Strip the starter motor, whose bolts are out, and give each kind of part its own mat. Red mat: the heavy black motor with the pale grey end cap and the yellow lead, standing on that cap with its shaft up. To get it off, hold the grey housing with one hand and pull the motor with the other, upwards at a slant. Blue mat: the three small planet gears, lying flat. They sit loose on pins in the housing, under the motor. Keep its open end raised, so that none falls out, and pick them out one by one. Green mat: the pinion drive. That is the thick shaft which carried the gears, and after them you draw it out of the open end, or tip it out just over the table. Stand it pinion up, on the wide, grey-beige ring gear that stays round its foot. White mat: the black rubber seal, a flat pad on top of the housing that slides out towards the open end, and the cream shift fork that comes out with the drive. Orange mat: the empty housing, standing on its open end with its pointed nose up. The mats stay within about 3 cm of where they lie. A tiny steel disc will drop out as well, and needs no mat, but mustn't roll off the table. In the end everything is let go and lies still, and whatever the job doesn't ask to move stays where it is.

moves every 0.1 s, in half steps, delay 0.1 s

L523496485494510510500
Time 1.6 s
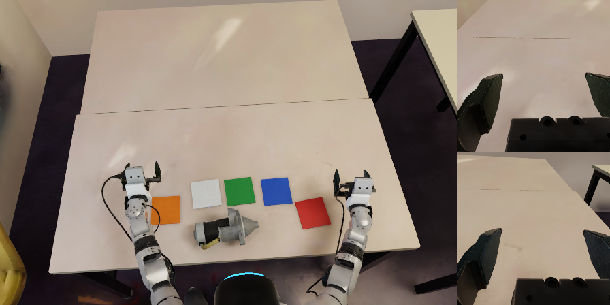C562 R594747367505511599600496495082e570733282 L430745373490520597600499510082e450732285

L545492470485522519500
L566482461481530525500
L570476459481532525500
L570482457481532525500
L568486457481532525500
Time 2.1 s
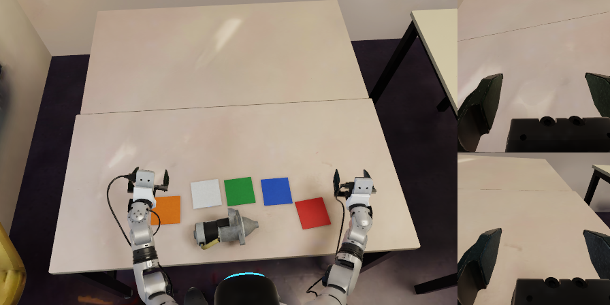C562 R594747367505511599600496495082e570733282 L440743366503531595599515492082e447736279

L568488455479530525500
L566490455479530525500
L564492453479528525500
L560496453477528523500
L560492453477528523500
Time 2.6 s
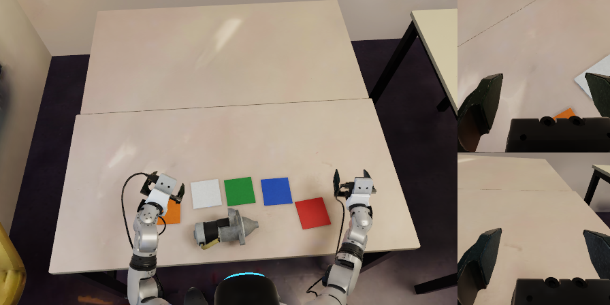C562 R594747367505511599600496495082e570733282 L455740357517546587588532466082e442734276

L558492453479528525500
L558496453479528525500
L558500453477528525500
L556502452477526525500
L552504452477524525500
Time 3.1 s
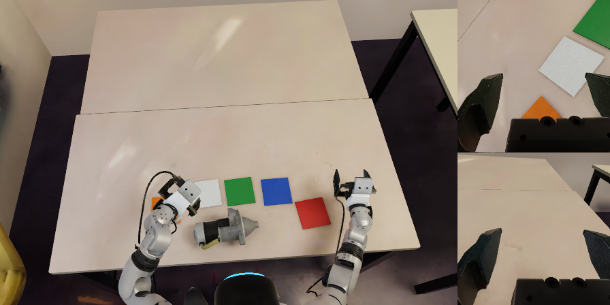C562 R594747367505511599600496495082e570733282 L470737347526562574569542440082e439725280

L550506452477524525483
L550508454477524525483
L550510454475524525491
L550512456475524525500
L548512458477522523500
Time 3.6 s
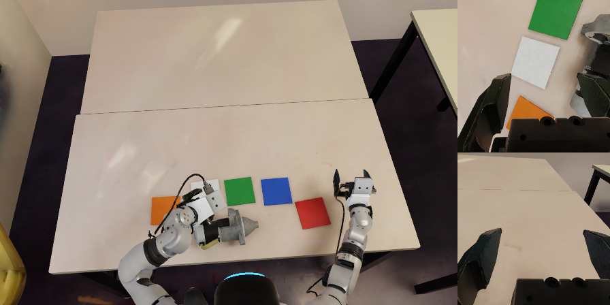C562 R594747367505511599600496495082e570733282 L485737335526579555540543419065e443714288

L540510466481516519500
L531508473483512515500
L517504487490504508500
L512502491492502506500
L512498493494502504500
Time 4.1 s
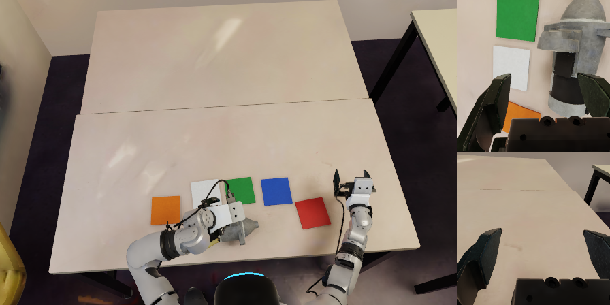C562 R594747367505511599600496495082e570733282 L492739329522588543523538410065e448707294

L516496493494504504500
L514498495494502504500
L512496497496502504500
L512496497494500502500
L512496499494500502500
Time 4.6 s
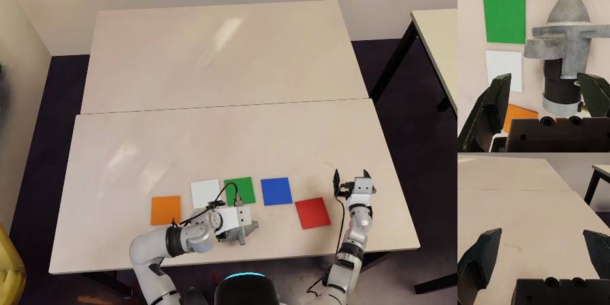C562 R594747367505511599600496495082e570733282 L496739326519591538515535408065e451703295

L512494501496500500500
L508494504
L504494504
L504492508
L504492508500496496500
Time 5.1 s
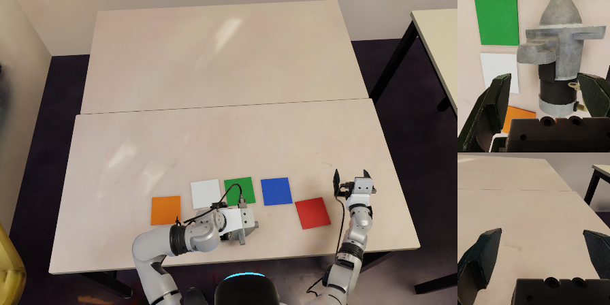C562 R594747367505511599600496495082e570733282 L497739325518592535513533407065e452702296

L502490508500496496500
L502490508502496496500
L502492506502496496500
L502494506
hold
hold
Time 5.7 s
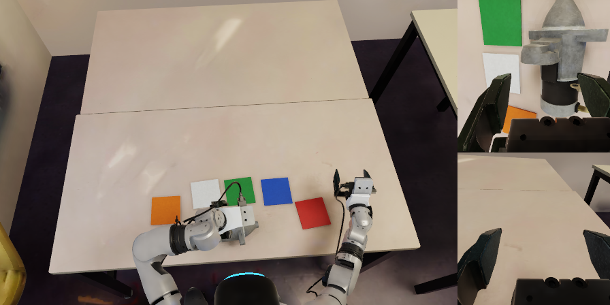C562 R594747367505511599600496495082e570733282 L497738326519591536515534407065e453702296

hold
hold
L506516508496500502500
L511532515492498506500
L513546523488496509500
L509546528489496512500
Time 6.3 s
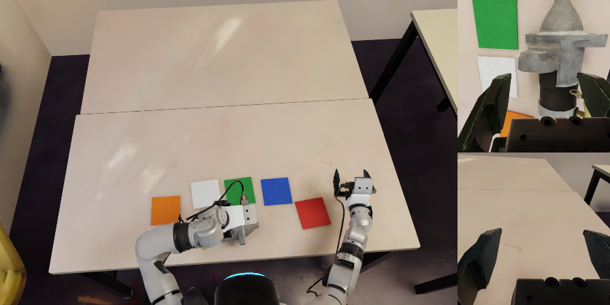C562 R594747367505511599600496495082e570733282 L499743327517594531515529405065e455703297

L503540520492496510500
L502536510496496508500
L501520488496498506500
L501508472494498506500e508496502
L502498456492498508500e510484502
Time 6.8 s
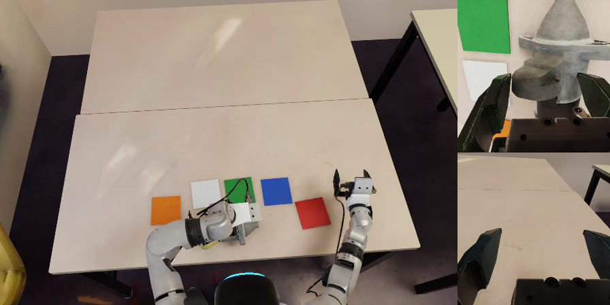C562 R594747367505511599600496495082e570733282 L500749328511596527516526405065e460703299

L509498440484500507500
L511502432480500507500
L509506428478500507500
L507514430478500505500
L505518432478500505500
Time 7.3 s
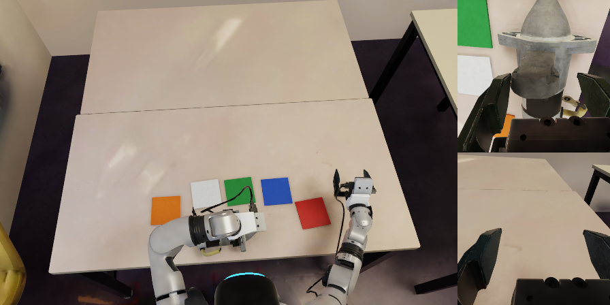C562 R594747367505511599600496495082e570733282 L502748318506598521516520403065e462698299

L504514450484500505500
L502510464488500505500e506472496
L497504476492500502500e498466494
L491502488
L472500493492500502511
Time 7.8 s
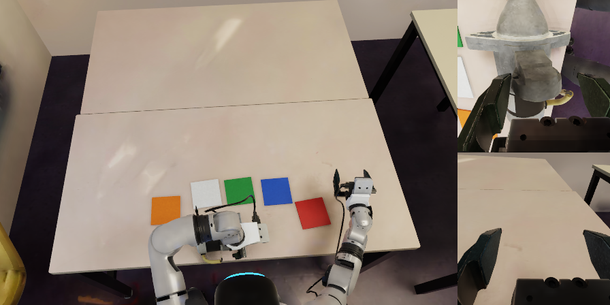C562 R594747367505511599600496495082e570733282 L502749311504599514516513402065e463694298

L456492502494500504511
L447494520492500508506e473484487
L453498526488500509500e485470487
L459506528487502511500
L471508517492500510500
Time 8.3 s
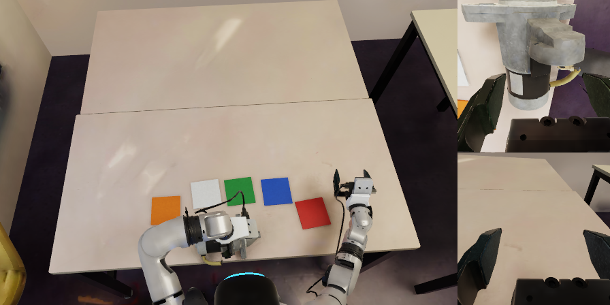C562 R594747367505511599600496495082e570733282 L494748312501600505515505401075e459691297

L473506517494498508500
L475504515492498508500
L477504517494498508500e506480494
L477504515496498506500e508482496
L479506511494498506500
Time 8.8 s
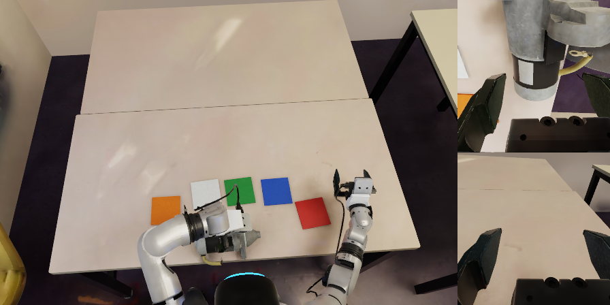C562 R594747367505511599600496495082e570733282 L489749315495600499515500401075e460688296

L480506507492498506500
L479504515494498506500
L483502513496500504500
L488502509
L492500506
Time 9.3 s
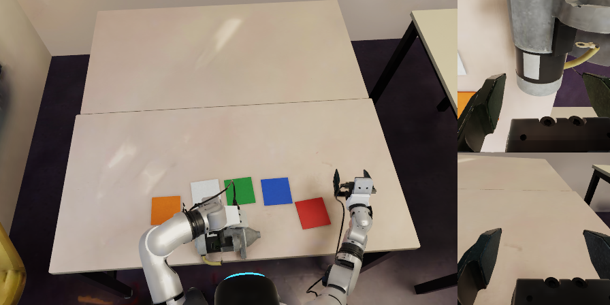C562 R594747367505511599600496495082e570733282 L487750316493600493515494401075e460687296

L494500504
L494498506
L494500506
L496500504
hold
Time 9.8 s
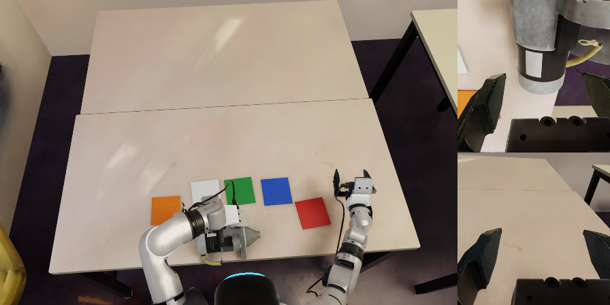C562 R594747367505511599600496495082e570733282 L486750317493600493516495401075e461687296

hold
L496524498498500506500
L496546494496500510500
L494554494496500510500
L494540498498498508500
L496532498498500506500
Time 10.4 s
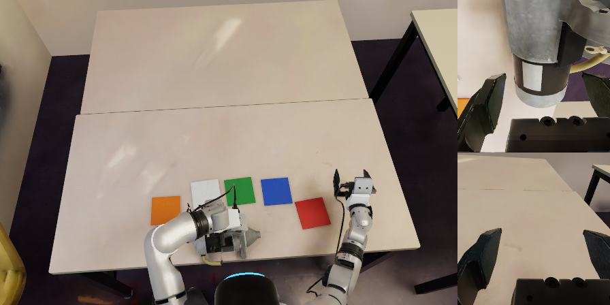C562 R594747367505511599600496495082e570733282 L486758316488599491515493401075e463691298

L496528498498500506500
L496526498
L498522498498500504500
L498520498
L498514498
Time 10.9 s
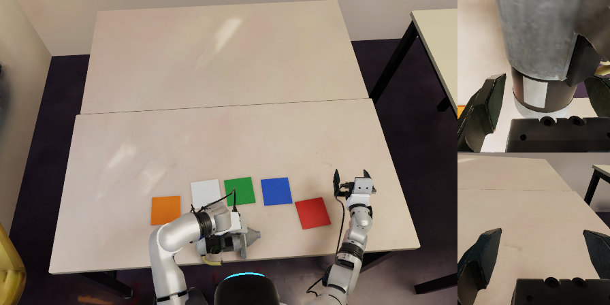C562 R594747367505511599600496495082e570733282 L486762316485598490515493401075e464695299

L496514496498500504500
L498518496
L498516494
L498512496498500502500
L498508496
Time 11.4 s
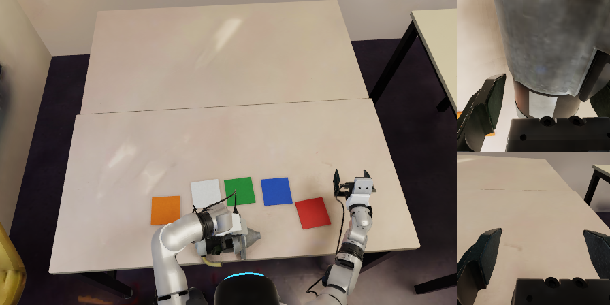C562 R594747367505511599600496495082e570733282 L486765315483598490515492401076e465696299

L498506496498500502475
L498504498498500502475
L498504502500502500483
L498504502502502500483
L500504502502502500483
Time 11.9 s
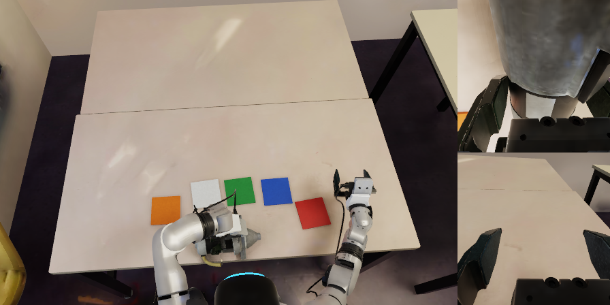C562 R594747367505511599600496495082e570733282 L485765314483598487516490402068e466697300

L500504502
hold
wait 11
L501500514498516500490
L505496528496534500490
L508496536494546500490
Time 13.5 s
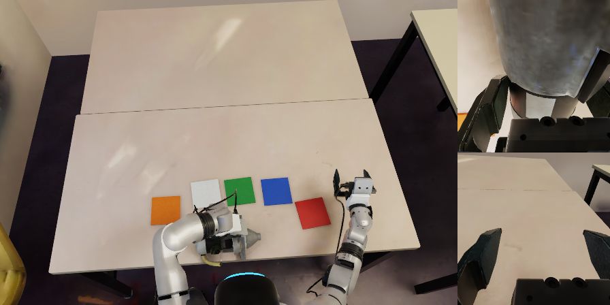C562 R594747367505511599600496495082e570733282 L485765315482598487511489401068e466697300

L510494539492550500490
L514494539494550500490
L516494539498550500490
L520494537500548500490
L520496535502548500490
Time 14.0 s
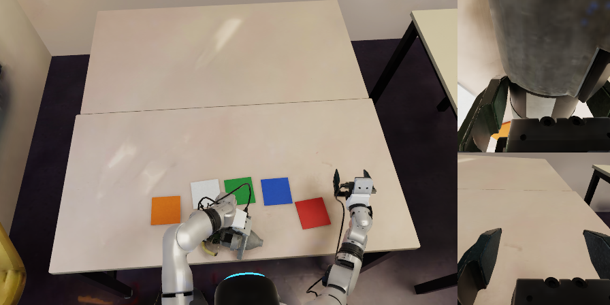C562 R594747367505511599600496495082e570733282 L489765324477597491472485405068e473698300

L523494533502546500490
L525494531500548500490
L529496527500546500490
L531494525500548500490
L531494521500546498490
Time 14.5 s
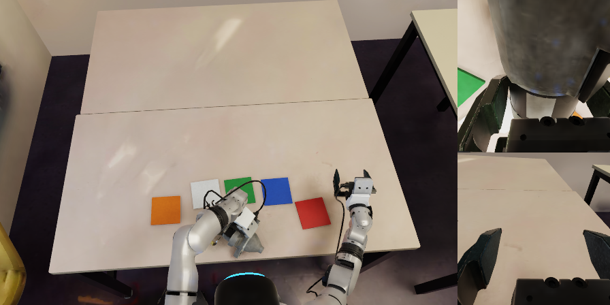C562 R594747367505511599600496495082e570733282 L494765330476597500440485422068e479701300

L533494520500548498490
L535496516500546500490
L538496512500548500490
L538494510498546500490
L538494506498546500490
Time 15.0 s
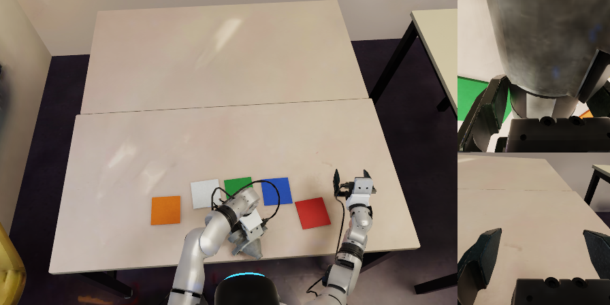C562 R594747367505511599600496495082e570733282 L501765333478597508418486445068e484704299

L538494504500546500490
L538494500500548498490
L538494498500548500490
L536494498500546500490e535518482
L530496495500542502490
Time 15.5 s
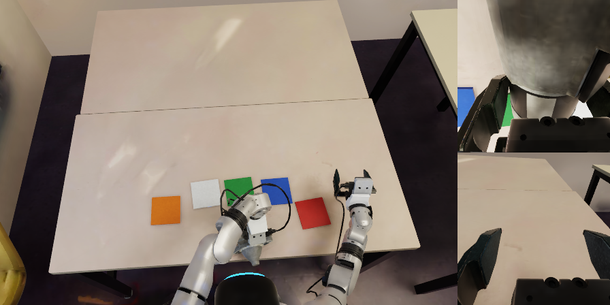C562 R594747367505511599600496495082e570733282 L511765333484597516403486482068e492709296

L524496495500536502490
L520498497500530502490
L512498499498520502490
L510498498498518504490
L510498494500518502490
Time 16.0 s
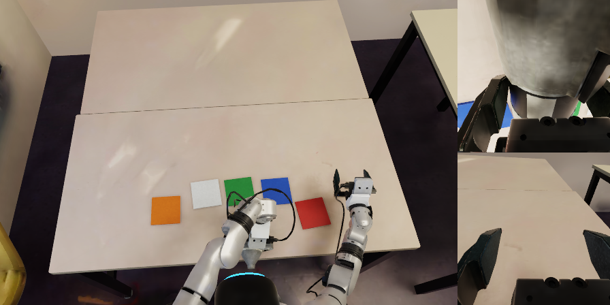C562 R594747367505511599600496495082e570733282 L515765332488597520401488502068e495710294

L508498494500514502490
L504498496500508502490
hold
hold
hold
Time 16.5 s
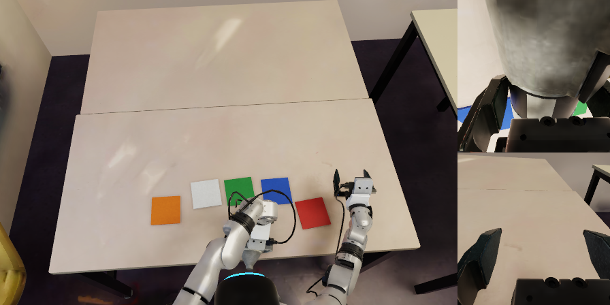C562 R594747367505511599600496495082e570733282 L516765331489597521401488507068e496710294

hold
hold
hold
hold
hold
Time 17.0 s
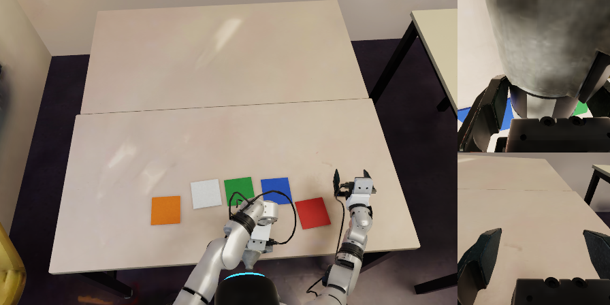C562 R594747367505511599600496495082e570733282 L517765331489597521401487509068e496710294

hold
hold
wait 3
L508496498504508500490
L514492497506518498490
L522490493508532498490
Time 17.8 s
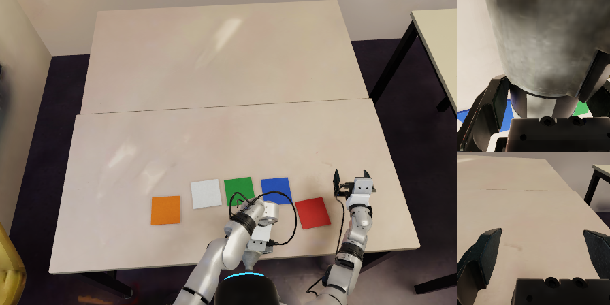C562 R594747367505511599600496495082e570733282 L518765330490597520402487512068e496709294

L524490495510540498490
L512492501510526502490
L508494506508522502490
L508492510508522502490
L510492508508526502490
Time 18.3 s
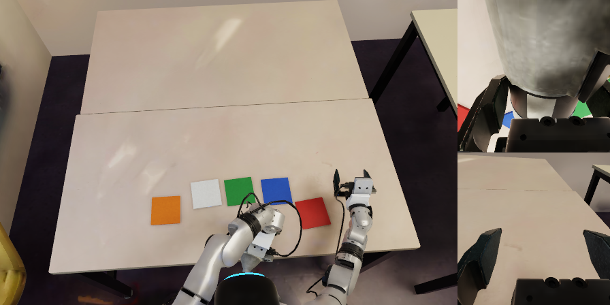C562 R594747367505511599600496495082e570733282 L523765326497597522407489535068e496703294

L505492512508518500490
L504494510506516500490
L504496510506516502490
L506496508506518502490
L504496510506516502490
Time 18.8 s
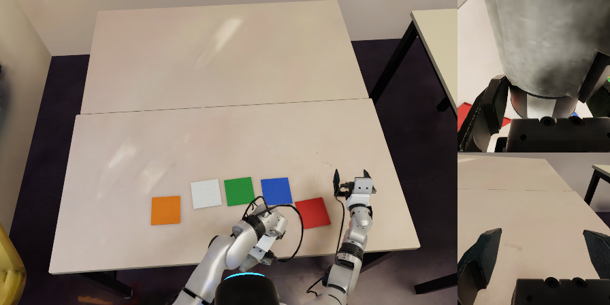C562 R594747367505511599600496495082e570733282 L526765324501597523414489550068e498702293

L500498510504510500490
L495496514506502500490
L493498514
L495498512
L495498512
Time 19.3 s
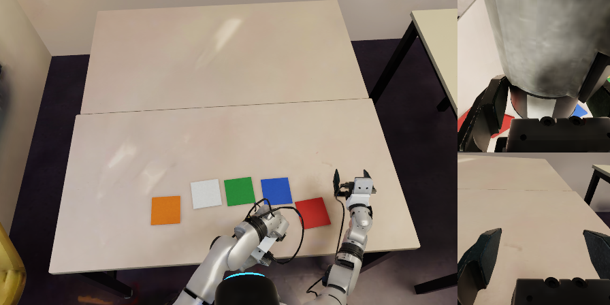C562 R594747367505511599600496495082e570733282 L527765324502597523417489555068e499702293

L493498512
L495498512
L495498512
L496498510
L496498508
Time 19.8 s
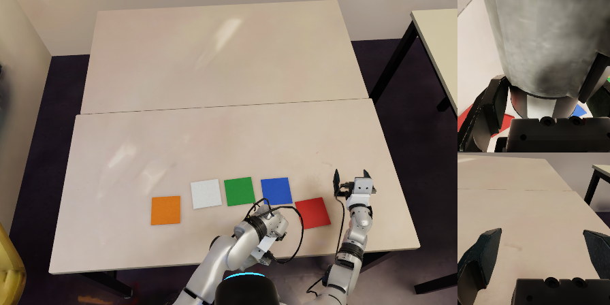C562 R594747367505511599600496495082e570733282 L527765324503597523417489555068e499702293

L496498506
L498498504
L498498504
L498498504
hold
L498498502500500502514
L500498500500502502509
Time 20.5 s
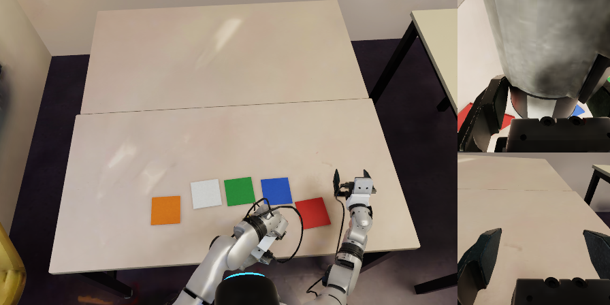C562 R594747367505511599600496495082e570733282 L527765326502597526416488554070e499702293

L500500496498502500506
L503508486494504500500
L505508486494502500500
L504506490
L504504492
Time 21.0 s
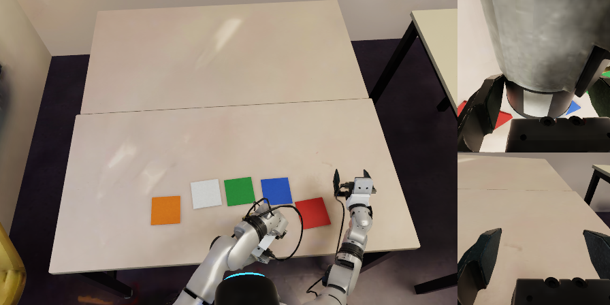C562 R594747367505511599600496495082e570733282 L526764327501596527417486553077e499702293

L504504492
L504504494
L504502494
hold
hold
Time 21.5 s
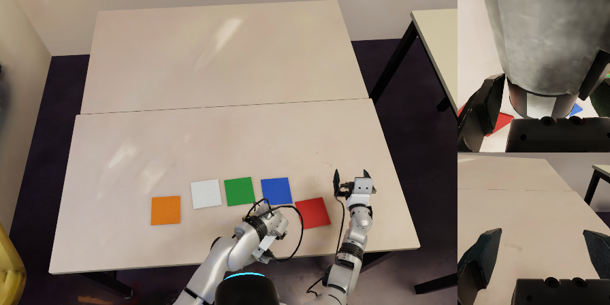C562 R594747367505511599600496495082e570733282 L526765326501597526417487554077e499703292

hold
hold
hold
L500488498
L498476494
L496452494498498498500
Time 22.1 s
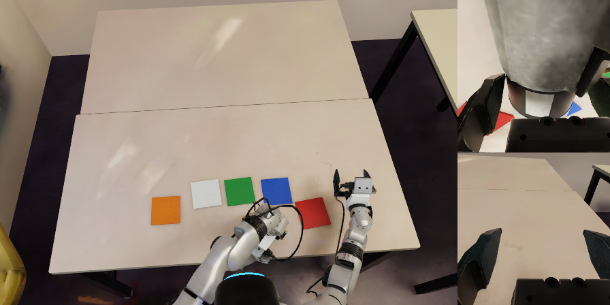C562 R594747367505511599600496495082e570733282 L526763326501597526417486554077e499701293

L496436494494494496500
L496446496494494496500
R488498489498490492500 L486452489488484489500
R477496479497478482500 L472450489485472483500
R465492474495470476500 L467454484479464479505
